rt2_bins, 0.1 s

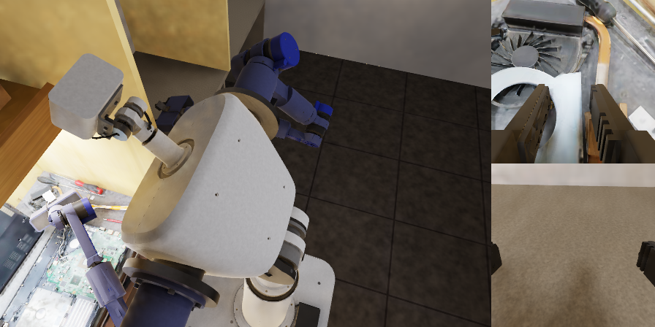R 444 -441 65, 93 -2 -37, -1 -100 2, 82. L 600 -12 25, 63 -36 -69, -50 -86 0, 24. Camera -162 294 1058, 17 -53 -83, -95 -30 0

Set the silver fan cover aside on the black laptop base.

0 128 128 128 128 128 128 0 128 128 128 128 128 128 203
